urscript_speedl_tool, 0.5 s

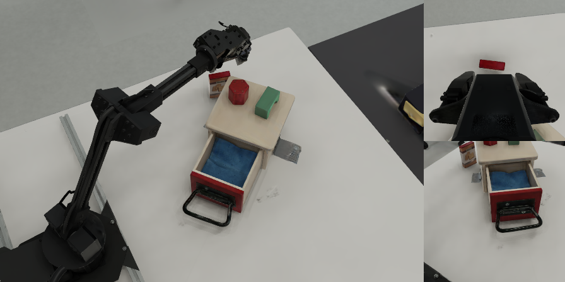R 21 827 704, -10 91 41, 95 -4 32, 55. Camera 977, -1 85 52, 100 1 0

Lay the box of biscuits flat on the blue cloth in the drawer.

speedl(in_tool([0.009, -0.007, 0.065, -0.04, 0.03, 0.14]), a=5)
rq_move(1)
